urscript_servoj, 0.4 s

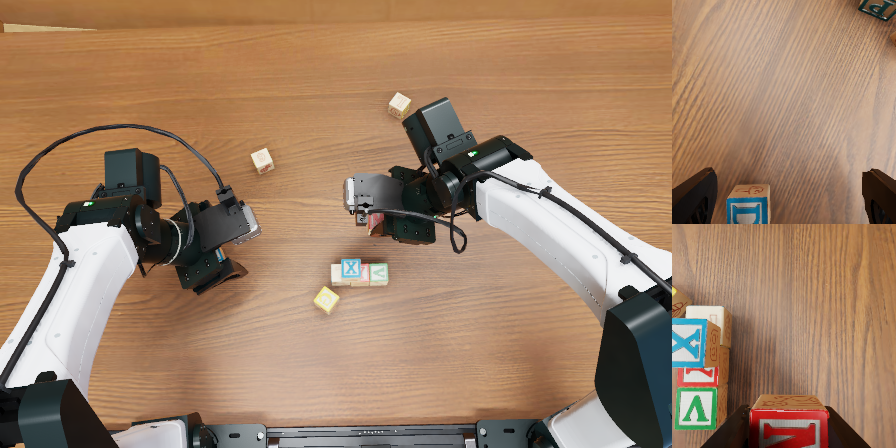R joints 25 103 72 -43 -27 -62, 316 -19 96, 4 52 -86, 100 0 4, 29. L joints 6 86 53 -50 27 71, 276 200 91, 17 -45 -88, -92 -39 3, 69. Camera 68 36 788, 33 1 -94, -2 -100 -2
servoj([0.4429, 1.7997, 1.2553, -0.7450, -0.4720, -1.0765]) # right
rq_move(179) # right
servoj([0.1073, 1.5050, 0.9315, -0.8646, 0.4741, 1.2343]) # left
rq_move(75) # left

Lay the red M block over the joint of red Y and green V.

servoj([0.5146, 1.6922, 1.0119, -0.6206, -0.4542, -0.9854]) # right
rq_move(206) # right
servoj([0.2674, 1.6041, 0.9213, -0.8020, 0.5104, 1.3894]) # left
rq_move(73) # left
